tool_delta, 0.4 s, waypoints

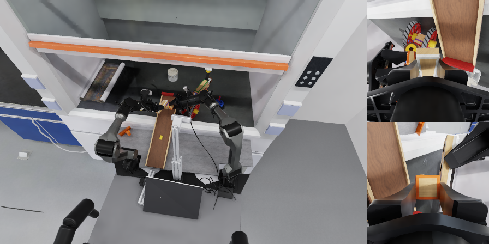R -59 925 778, -84 52 17, -52 -85 3, 31. L -134 924 764, 68 59 43, -72 44 53, 31. Camera 1108, 1 82 58, 100 -1 0

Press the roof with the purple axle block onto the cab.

R499502503500499500485 L501499500500501500485
